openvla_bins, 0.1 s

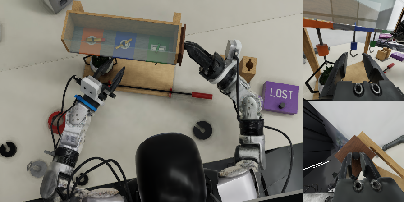R 90 -130 920, -77 -59 -26, 8 -49 87, 16. L -92 -92 1002, 57 -81 12, 82 55 -16, 33. Camera 1085, 0 -27 -96

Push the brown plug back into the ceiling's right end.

127 128 128 128 128 128 0 128 128 128 128 128 128 109
